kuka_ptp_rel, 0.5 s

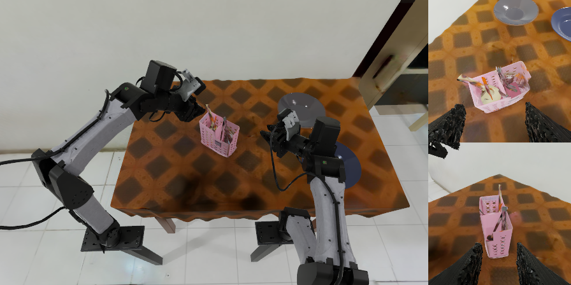R joints -12 44 46 -32 -49 -23, 257 -231 290, 71 62 -32, 66 -75 0, 33. L joints -38 97 102 -46 13 14, 348 -7 317, 43 -63 -64, -84 -54 -3, 56. Camera -167 -47 870, 55 -2 -83, -3 -100 0

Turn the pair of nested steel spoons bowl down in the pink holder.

R: PTP_REL {A1 -0.09, A2 0.00, A3 0.09, A4 0.00, A5 -0.03, A6 0.00}
R: GRIP(33.9)
L: PTP_REL {A1 4.19, A2 -7.17, A3 -8.49, A4 1.23, A5 3.31, A6 1.18}
L: GRIP(56.4)
